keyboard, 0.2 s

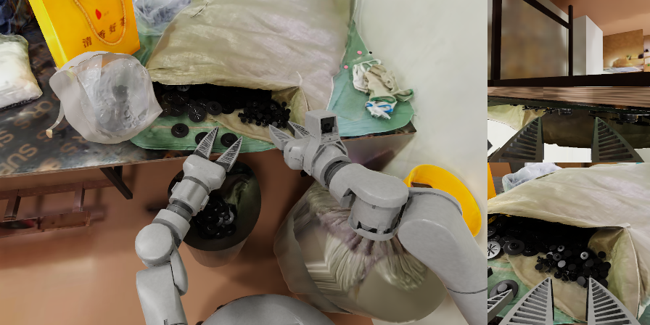R 149 515 394, -25 54 80, 96 1 29, 44. L 10 571 395, 39 13 91, -92 -1 40, 63. Camera 601, 9 87 48, 100 -10 0

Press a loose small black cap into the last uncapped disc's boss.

R> z2 L> r19
